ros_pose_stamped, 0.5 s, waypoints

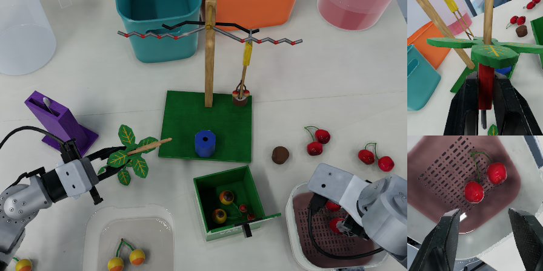R 210 -284 99, 16 -7 -99, 77 -62 17, 45. L 334 75 138, 45 -88 -14, -81 -33 -49, 12. Camera 80 -32 682, 45 -4 -89, -9 -100 0
right_pose: {position: {x: 0.2103, y: -0.2844, z: 0.0986}, orientation: {x: 0.898, y: 0.432, z: 0.055, w: 0.066}}
right_gripper: {position: 0.0446}
left_pose: {position: {x: 0.3343, y: 0.0747, z: 0.1384}, orientation: {x: 0.518, y: -0.548, z: 0.629, w: 0.188}}
left_gripper: {position: 0.0116}

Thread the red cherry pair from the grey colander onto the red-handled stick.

right_pose: {position: {x: 0.2065, y: -0.2869, z: 0.0865}, orientation: {x: 0.897, y: 0.434, z: 0.047, w: 0.065}}
right_gripper: {position: 0.0448}
left_pose: {position: {x: 0.3355, y: 0.0747, z: 0.1383}, orientation: {x: 0.514, y: -0.550, z: 0.629, w: 0.195}}
left_gripper: {position: 0.0000}
